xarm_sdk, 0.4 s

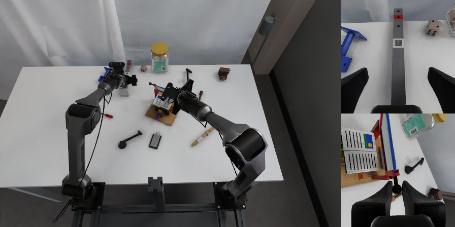R 407 -93 173, 67 8 -74, 68 -47 57, 15. L 582 201 65, 64 -1 -77, -1 -100 0, 99. Camera -142 -38 951, 50 -1 -87, -1 -100 1
right.set_servo_cartesian([407.0, -92.6, 172.6, 142.6, -21.6, 70.9])
right.set_gripper_position(128)
left.set_servo_cartesian([581.5, 200.7, 65.5, 179.9, -39.7, -0.5])
left.set_gripper_position(843)

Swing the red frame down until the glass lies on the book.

right.set_servo_cartesian([370.6, -76.9, 133.8, 143.6, -21.2, 70.5])
right.set_gripper_position(109)
left.set_servo_cartesian([581.5, 200.7, 65.5, 179.9, -39.8, -0.6])
left.set_gripper_position(850)
